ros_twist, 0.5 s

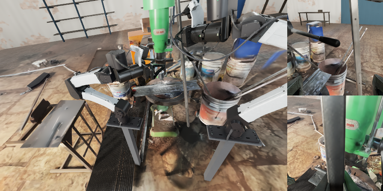R 158 -10 436, 72 67 -18, 69 -72 7, 13. L 105 85 334, 66 -75 0, -75 -66 -1, 80. Camera -418 -6 569, 75 25 -62, 23 -97 -12

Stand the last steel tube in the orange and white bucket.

right_twist: {linear: {x: 0.049, y: -0.138, z: 0.014}, angular: {x: -0.16, y: -0.03, z: -0.16}}
right_gripper: {position: 0.000}
left_twist: {linear: {x: -0.016, y: 0.019, z: 0.001}, angular: {x: 0.00, y: -0.01, z: 0.00}}
left_gripper: {position: 0.094}
